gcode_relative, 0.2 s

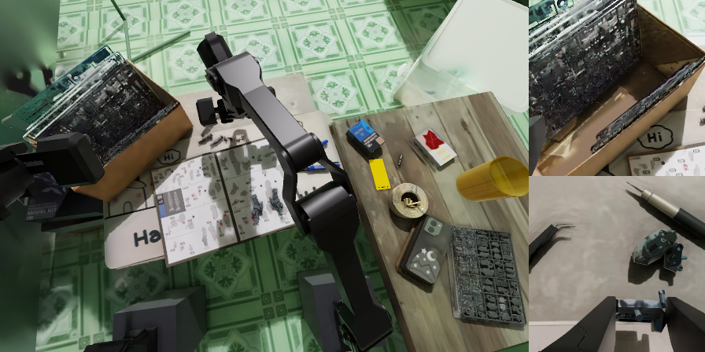R 518 -33 43, 32 3 -95, 9 -100 0, 21. L 352 230 280, 75 2 -66, 2 -100 0, 86. Camera 177 -56 584, 29 -4 -96, -13 -99 0

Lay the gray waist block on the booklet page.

T1 G91 G1 X0.8 Y0.4 Z3.2 A0.0 B-0.1 C0.0 S16.0
